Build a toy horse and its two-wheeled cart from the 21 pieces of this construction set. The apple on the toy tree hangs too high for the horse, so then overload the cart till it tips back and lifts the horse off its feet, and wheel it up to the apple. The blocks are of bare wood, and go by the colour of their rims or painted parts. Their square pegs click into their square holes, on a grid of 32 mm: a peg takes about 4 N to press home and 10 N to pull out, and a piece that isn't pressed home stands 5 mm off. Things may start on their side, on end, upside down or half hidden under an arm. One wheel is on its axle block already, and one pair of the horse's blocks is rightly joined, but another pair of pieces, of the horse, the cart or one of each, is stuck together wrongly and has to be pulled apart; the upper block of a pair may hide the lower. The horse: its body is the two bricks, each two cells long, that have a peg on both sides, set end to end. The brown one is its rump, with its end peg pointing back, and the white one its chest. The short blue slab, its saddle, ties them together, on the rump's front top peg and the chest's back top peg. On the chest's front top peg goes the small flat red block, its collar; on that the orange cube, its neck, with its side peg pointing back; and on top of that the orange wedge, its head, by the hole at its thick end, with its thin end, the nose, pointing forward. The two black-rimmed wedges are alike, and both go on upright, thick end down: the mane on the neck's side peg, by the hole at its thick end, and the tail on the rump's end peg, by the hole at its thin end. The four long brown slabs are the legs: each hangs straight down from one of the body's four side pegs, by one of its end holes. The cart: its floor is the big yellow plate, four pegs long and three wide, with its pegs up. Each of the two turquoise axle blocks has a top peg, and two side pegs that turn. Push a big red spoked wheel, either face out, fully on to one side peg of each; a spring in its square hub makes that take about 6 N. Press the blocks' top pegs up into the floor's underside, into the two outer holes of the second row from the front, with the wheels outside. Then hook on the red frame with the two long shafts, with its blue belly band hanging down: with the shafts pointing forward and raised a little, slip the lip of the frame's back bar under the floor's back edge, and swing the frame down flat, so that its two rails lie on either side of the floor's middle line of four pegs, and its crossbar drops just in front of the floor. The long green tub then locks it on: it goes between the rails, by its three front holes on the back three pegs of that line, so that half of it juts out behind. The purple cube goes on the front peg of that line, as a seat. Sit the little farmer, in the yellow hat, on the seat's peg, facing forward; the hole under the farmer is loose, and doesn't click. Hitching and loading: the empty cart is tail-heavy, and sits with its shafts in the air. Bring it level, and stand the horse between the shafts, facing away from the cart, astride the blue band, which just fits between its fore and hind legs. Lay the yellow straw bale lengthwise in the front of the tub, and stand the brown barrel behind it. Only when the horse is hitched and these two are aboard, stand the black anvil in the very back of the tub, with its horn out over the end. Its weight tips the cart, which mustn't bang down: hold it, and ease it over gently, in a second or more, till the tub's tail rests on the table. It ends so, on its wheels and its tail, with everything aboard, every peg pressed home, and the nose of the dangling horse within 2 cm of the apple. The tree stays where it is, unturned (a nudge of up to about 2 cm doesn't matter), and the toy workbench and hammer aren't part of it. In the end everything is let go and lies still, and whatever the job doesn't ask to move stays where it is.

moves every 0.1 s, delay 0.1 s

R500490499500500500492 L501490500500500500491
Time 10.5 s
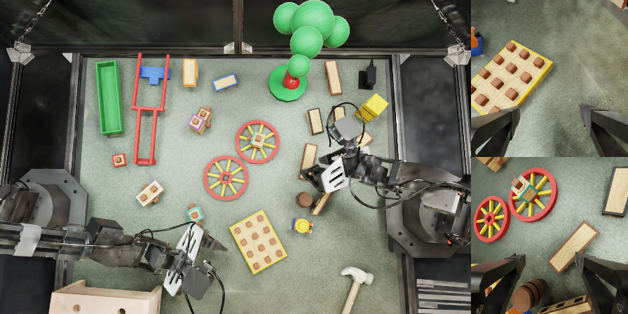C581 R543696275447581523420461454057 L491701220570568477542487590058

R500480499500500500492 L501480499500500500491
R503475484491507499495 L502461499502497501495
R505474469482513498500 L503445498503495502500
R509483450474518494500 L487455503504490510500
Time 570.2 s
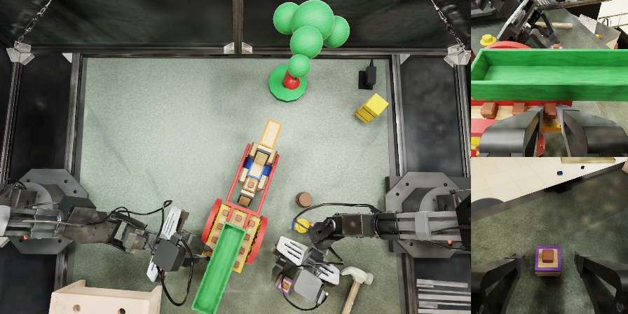C581 R529707204459561432586501449057 L485691225582548470535499594012

R503506500
R502503500
R503503500
R503503500
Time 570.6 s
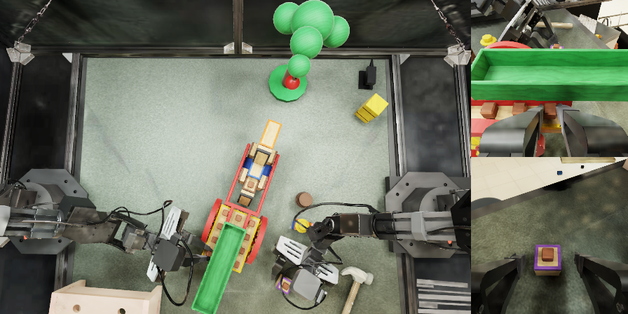C581 R529708204459561432586501449057 L485691225582548470535499594012

R503503500
R503502500
R502502500
R502501500
hold
R500500501500500500460
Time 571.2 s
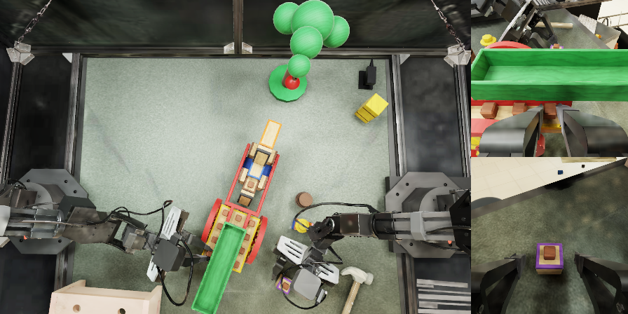C581 R529708204459561432586501449057 L485691225582548470535499594012

R500500500500500500460
R500500500500500500460
R500500500500500500470
R500500500500500499470
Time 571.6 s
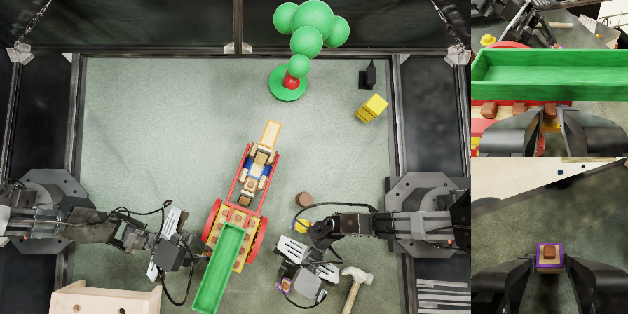C581 R529708204459561432586501449031 L485691225582548470535499594012

R501500500500500500470
hold
hold
hold
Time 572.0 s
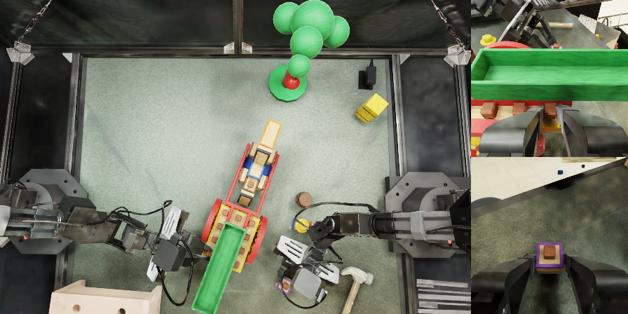C581 R529708204459561432586500449031 L485691225582548470535499594012

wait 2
R499491500
R499483500
R495470500499500501490
R491461500498499504490
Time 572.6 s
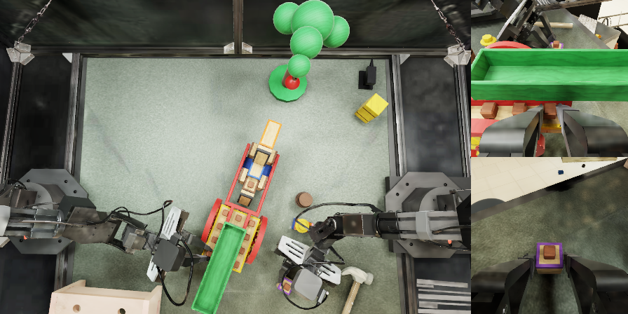C581 R530704204460561432586498448031 L485691225582548470535499594012

R478450502496498507490
R467443504493498509490
R459438511493496509490
R457435517494495508490
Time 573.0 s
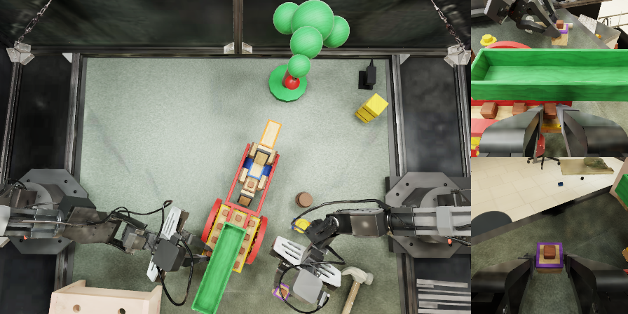C581 R522688205459554427587500451031 L485691225582548470535499594012

R457436529497494507490
R460440537499493506490
R465451551503493503490
R468463560506494500490
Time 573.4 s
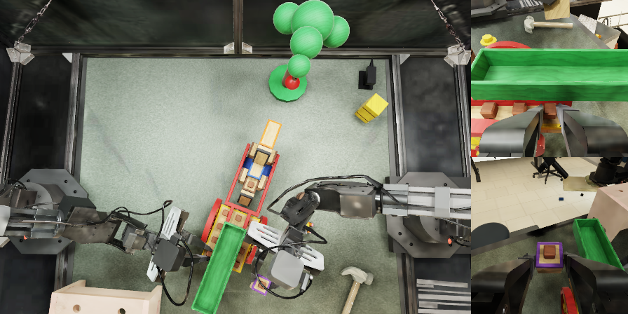C581 R510669217462550422591503458031 L485691225582548470535499594012

R474480568508495497490
R479492571509496495490
R485509558507498495490
R489520542506499496490
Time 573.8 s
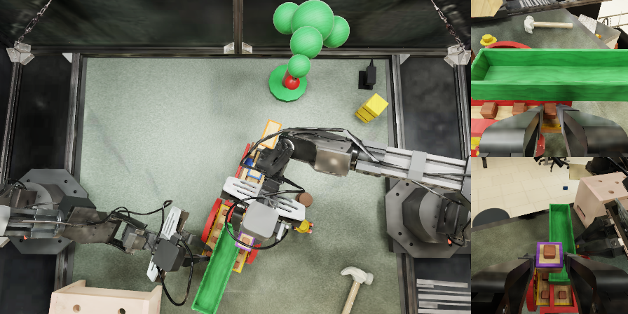C581 R504666241470559425593501463031 L485691225582548470535499594012

R493524521503500499490
R494523509
R495513504
R496505501
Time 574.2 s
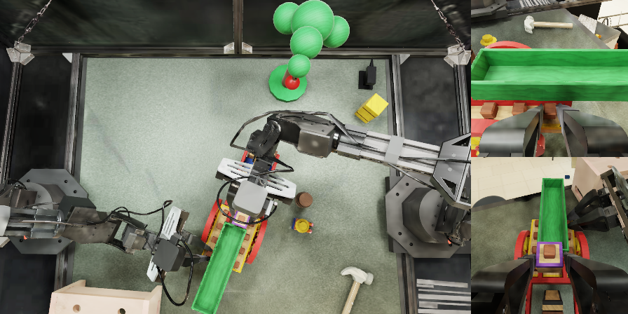C581 R503675245472562427593500464031 L485691225582548470535499594012

R497499501
R497497501
R497497501
R497497501
R497497501
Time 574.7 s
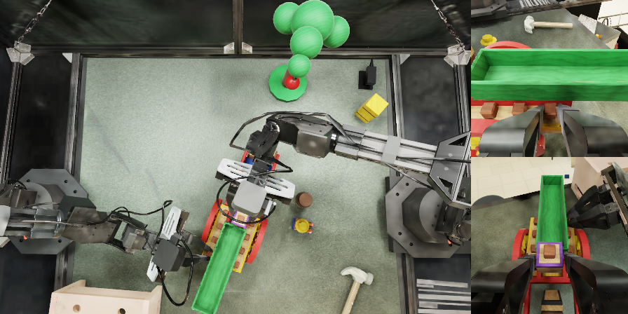C581 R502675245472562427593500464031 L485691225582548470535499594012

R498498501
R499498501
R499499501
R499498501
R499498501
R499498500
R499498500
hold
hold
R499498500
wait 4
R499500499
R498501497
R499503497
R499507498
R500510498
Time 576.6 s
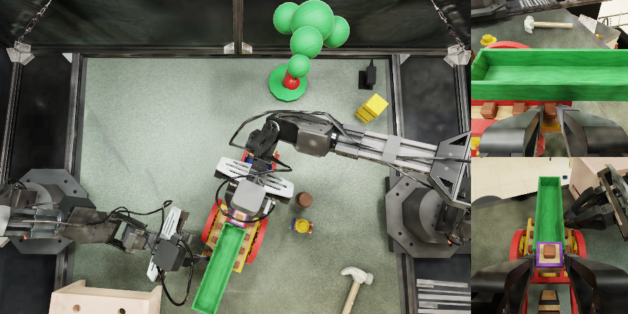C581 R501675246470562427593501463031 L485691225582548470535499594012

R501511498
R502512498
R503513497
R503514497
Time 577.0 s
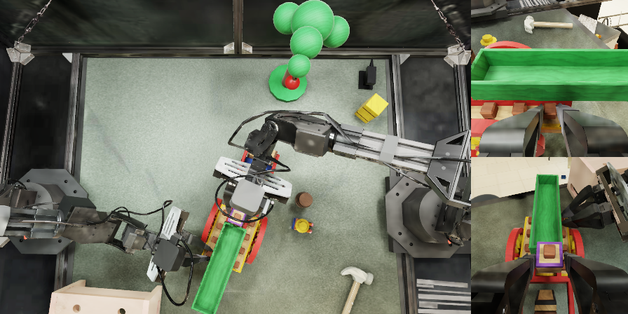C581 R501677246469562427593502463031 L485691225582548470535499594012

R504514498
R504514497
R504513496
R503512496
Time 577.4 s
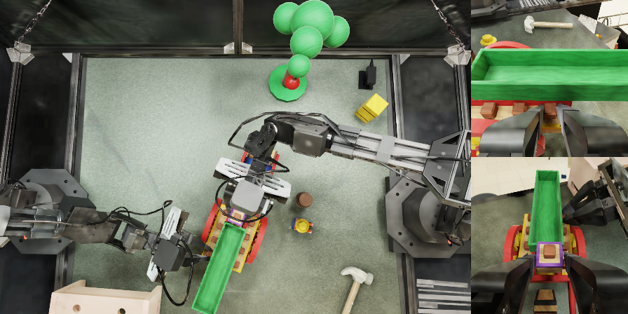C581 R501679246469562427593503463031 L485691225582548470535499594012

R503512496
R504509496
R504507496
R504507496
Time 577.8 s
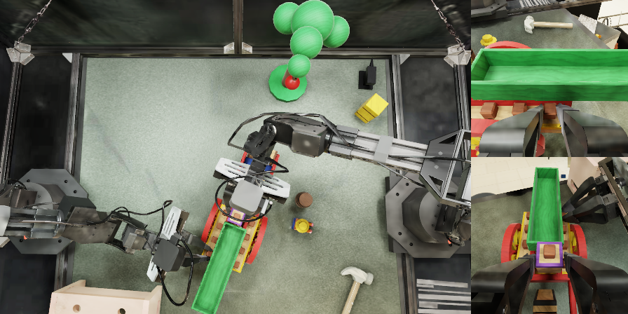C581 R500680246469562427593502463031 L485691225582548470535499594012

R504506496
R504507496
R503505497
R502503497
R500501498
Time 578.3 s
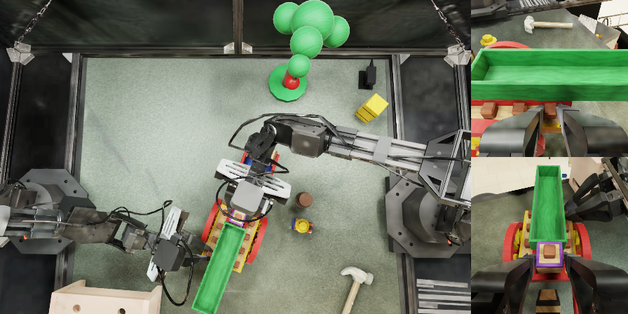C581 R501681246470561427593501463031 L485691225582548470535499594012

R501501498
hold
hold
hold
